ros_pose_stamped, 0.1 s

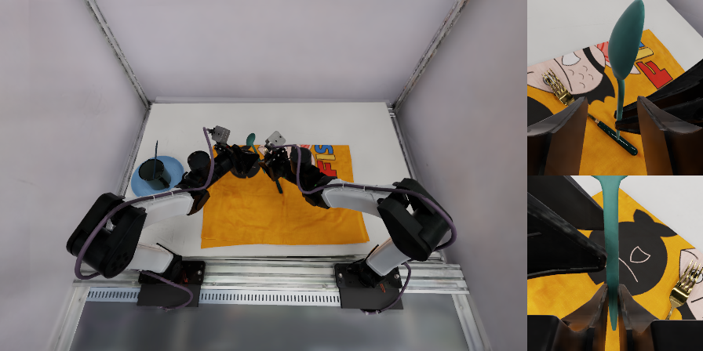R 333 31 151, 62 74 -25, 77 -64 0, 8. L 343 67 187, 75 -66 -7, -58 -70 42, 42. Camera -111 15 850, 49 1 -87, 2 -100 0
right_pose: {position: {x: 0.3333, y: 0.0312, z: 0.1506}, orientation: {x: -0.718, y: -0.333, z: -0.553, w: 0.258}}
right_gripper: {position: 0.0078}
left_pose: {position: {x: 0.3428, y: 0.0673, z: 0.1869}, orientation: {x: 0.722, y: -0.106, z: 0.572, w: 0.374}}
left_gripper: {position: 0.0419}

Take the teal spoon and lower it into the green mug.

right_pose: {position: {x: 0.3332, y: 0.0310, z: 0.1538}, orientation: {x: -0.717, y: -0.332, z: -0.555, w: 0.259}}
right_gripper: {position: 0.0000}
left_pose: {position: {x: 0.3524, y: 0.0603, z: 0.2036}, orientation: {x: 0.709, y: -0.092, z: 0.589, w: 0.377}}
left_gripper: {position: 0.0425}
